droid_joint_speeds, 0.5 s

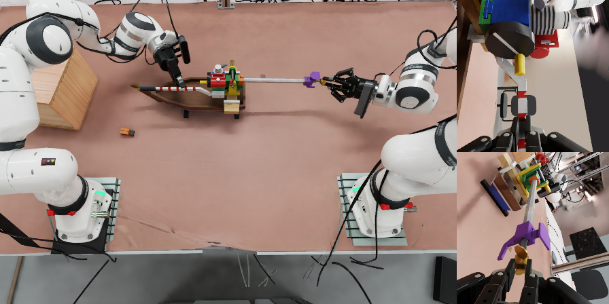R joints -19 7 6 -161 101 107 128, 408 -372 154, 44 87 -22, 49 -3 87, 18. L joints 5 60 -30 -84 -37 72 45, 378 165 178, -88 -47 2, 2 -1 100, 12. Camera -225 8 1027, 37 -1 -93, -2 -100 0

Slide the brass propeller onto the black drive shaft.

[0.01, -0.01, 0.01, -0.01, 0.02, 0.00, 0.00, 1.00, 0.00, 0.00, 0.00, 0.00, 0.00, 0.00, 0.00, 1.00]
